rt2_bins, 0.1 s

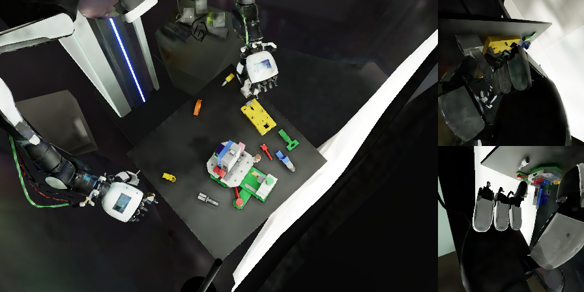R 402 -299 125, -5 80 -60, -100 -7 -1, 54, tips 35 114 71, 39 35 78, 22 74 5, 36 74 -9, 47 74 -25. L 371 183 45, -8 -70 -71, 99 -12 0, 14, tips 44 -91 73, 42 -48 75, 28 -73 16, 41 -70 3, 56 -67 -11. Camera 691 -271 1244, -19 19 -96, 70 71 0

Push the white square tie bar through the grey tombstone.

0 128 128 128 128 128 128 92 128 128 128 128 128 128 128 128 128 128 128 128 128 128 128 129 128 129 128 128 128 255 128 128 128 128 128 128 128 128 128 128 128 128 128 128 128
